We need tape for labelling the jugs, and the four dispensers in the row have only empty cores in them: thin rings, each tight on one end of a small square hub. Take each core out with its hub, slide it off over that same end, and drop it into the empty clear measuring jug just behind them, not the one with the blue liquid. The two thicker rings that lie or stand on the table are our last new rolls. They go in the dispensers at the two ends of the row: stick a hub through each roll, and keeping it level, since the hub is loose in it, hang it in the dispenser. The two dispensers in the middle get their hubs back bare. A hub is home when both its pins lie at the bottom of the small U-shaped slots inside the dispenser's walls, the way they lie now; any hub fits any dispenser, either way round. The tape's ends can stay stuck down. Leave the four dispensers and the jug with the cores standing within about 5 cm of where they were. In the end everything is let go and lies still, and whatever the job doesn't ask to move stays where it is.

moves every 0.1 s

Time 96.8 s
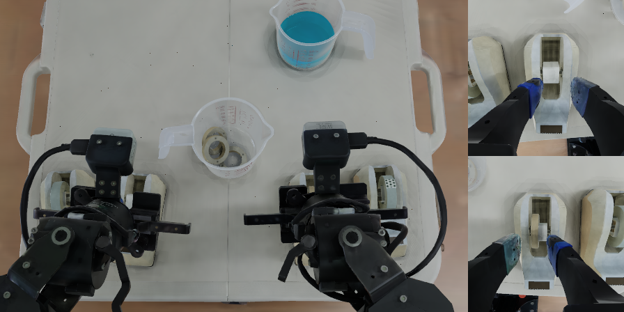C573 R516666287499591542600500502023e547614221 L463668287505591540599498490026e431609221

R499508499 L499467503
R500505500 L499477504e499500498
R500502500 L499489506e505503496
R499500501500499500477 L501498501
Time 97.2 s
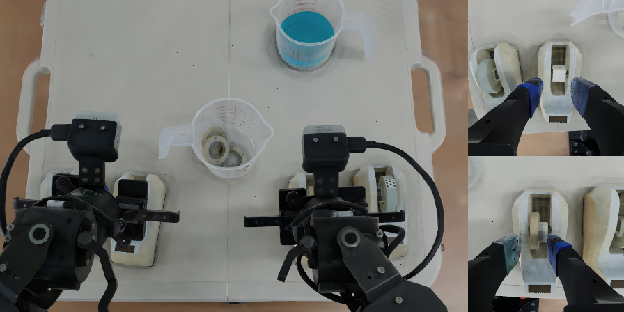C573 R516668286498591541600501502016e545615220 L460660288503591542600500492026e430609221

R499500501500499500477 L503500498
R500500501500500500491 L502500499
R500500501500500500494 L502499500
R500500501500500500494
R500500500500500500494
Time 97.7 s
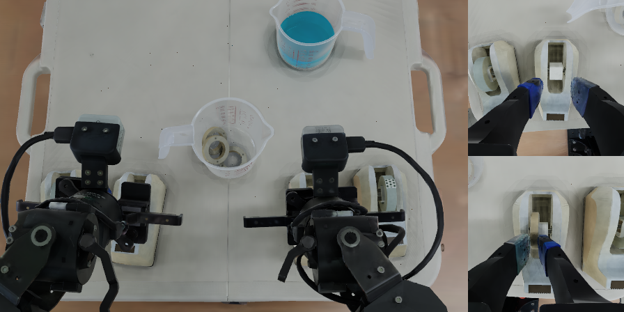C573 R516668286498591541600501502007e545615220 L461660288504591541600500491026e430609221

hold
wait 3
R500496500 L500490500
R501491501 L500480500
R502478502 L501470505500503500500
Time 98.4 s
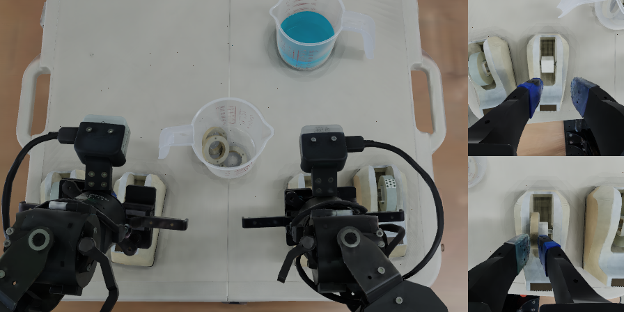C573 R515666286497592540600502503007e545615220 L463656286506592538599498489026e429608222

R504468503 L501465510499505500500
R502461506504497495494e500499503 L503469514499506500500e500495519
R498459507506495491494e496500506 L505476514499507500500e501494520
R490471505507492490494 L506482513498507499500
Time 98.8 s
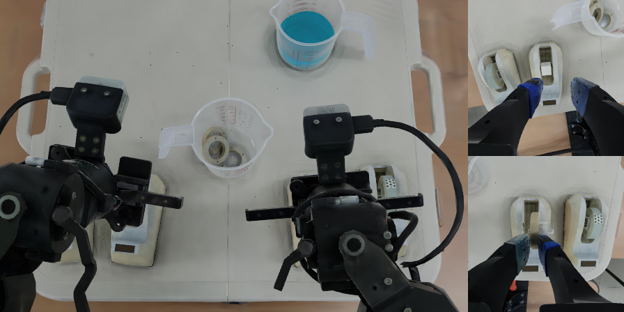C573 R517653287505590544599491507007e546614222 L465645290510593535598497480026e429606228

R489482505508490488494 L506485512497507499500
R491490503506489486494 L505488510496507500500
R490492504507489485494 L506488511497507499500
R491494504507489485494e488503499 L506488511497507499500e495484522
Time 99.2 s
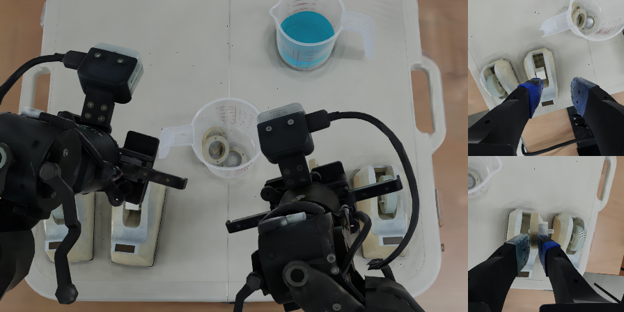C573 R514649290516582555593468519007e545614224 L469640293517594528595493468026e430603236

R491497502506489485494e488503497 L506488511496506500500e494481523
R491498501505490486494 L501488512497506502500
R491499501505489485494 L502488512497506501500
R491497502506489485494 L504488511496507500500
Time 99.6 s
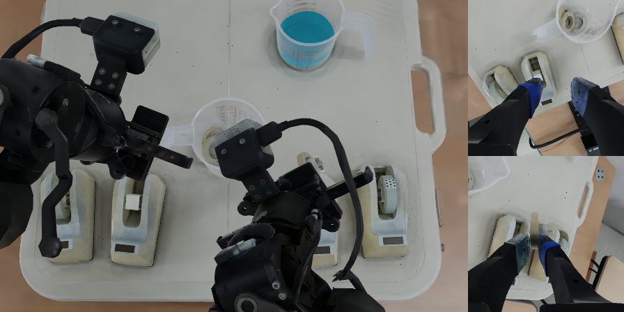C573 R512648290524574563582450528007e542615224 L471636296518596522592492461026e430598243

R492496503506490485494 L506488511496507499500e500481519
R492496503506490485494e492502497 L506488511497506499500e499478519
R492496503506489485494e492502496 L503488512497507501500
R491498502506490486494 L505486513496507500505
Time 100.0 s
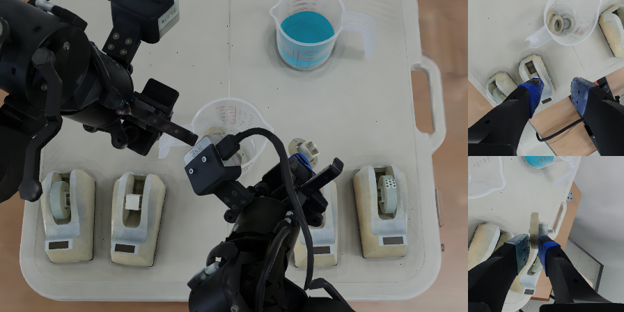C573 R510646293530559575561428532007e539615225 L474630300522597513585487450027e432591251

R492499501506490485494 L512485513495508499505
R491497503506489484494 L521486513496509499500e517476523
R491496503506489485494 L525487513496508500500
R491495504507489485494e496501496 L535494509498505501500
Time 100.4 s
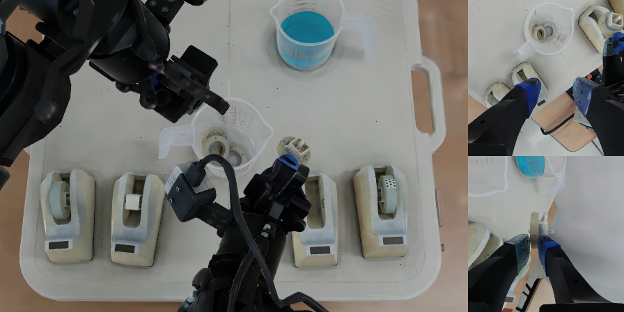C573 R507645294530545584538414533007e539615225 L485625304525597503578482440031e440584259

R492495504507489485494e496502494 L543500505
R492498502505490485494 L546506500
R493499502505490485494 L544509499e531491508
R492497502506490486494 L531515498e521494505
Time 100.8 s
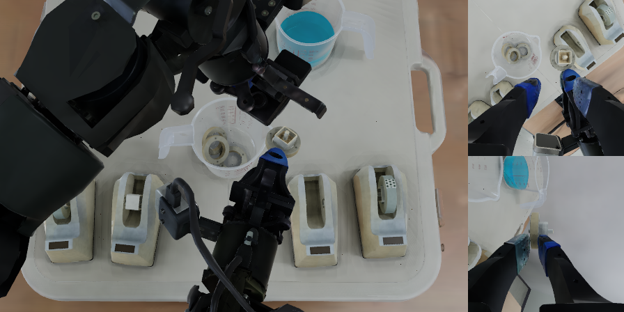C573 R504644295526532591514406529007e538615225 L503628303526597502576481438031e452582262

R493496503506490486494 L516521498
R495497503505493490494e499501496 L505518498
R498498502503495493494e498502493 L499515498
R500501500500499497494 L499507499
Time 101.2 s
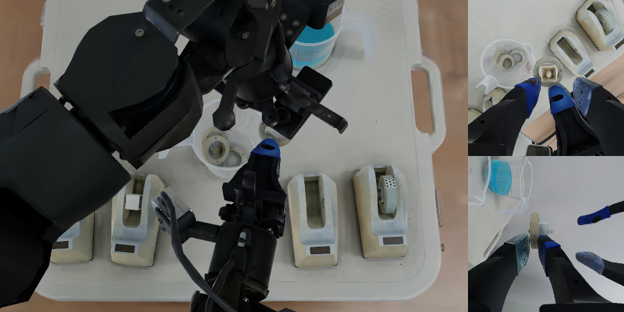C573 R503642297521523595499403524007e538615224 L506634302525597502577482438031e455583262

R499502498 L499503500
L499501501
L499501501
hold
L499501501
hold
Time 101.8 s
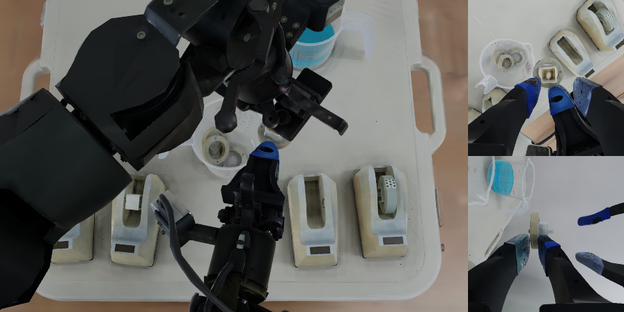C573 R503643296521523595498403524007e538615224 L506634302525597503577482439031e456583262

L495504501499498501500
L491508501498495502500
L493513499499496502500
L497516497
